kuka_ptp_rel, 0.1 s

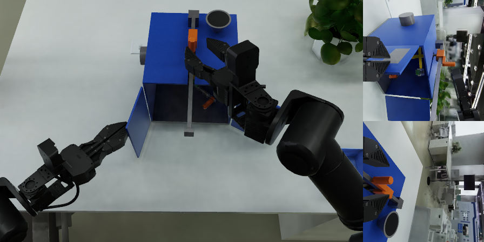R joints -45 -31 33 -112 -62 45 -25, 644 -25 312, 85 46 -26, 48 -88 0, 50. L joints -39 78 -72 -113 62 -20 -1, 498 165 175, 73 -66 -17, -67 -75 0, 4. Camera 159 4 871, 46 2 -89, 1 -100 -1

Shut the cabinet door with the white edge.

R: PTP_REL {A1 2.15, A2 -2.40, A3 -1.34, A4 -2.93, A5 -1.21, A6 -0.29, A7 0.45}
R: GRIP(49.8)
L: PTP_REL {A1 0.19, A2 -1.54, A3 -0.29, A4 -2.56, A5 -1.67, A6 1.69, A7 5.89}
L: GRIP(3.2)
